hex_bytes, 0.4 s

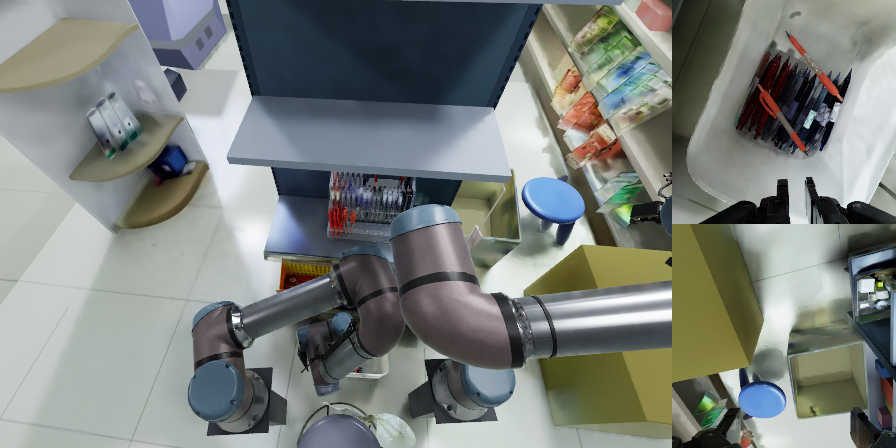R 668 566 374, 19 88 44, -93 1 38, 87. L -41 1357 292, -14 99 -9, 35 -3 -94, 16. Camera 998, -2 82 57, 100 2 0

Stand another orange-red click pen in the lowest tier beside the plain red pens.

8008008008008008000059BA7E0C7180681C7FFD32
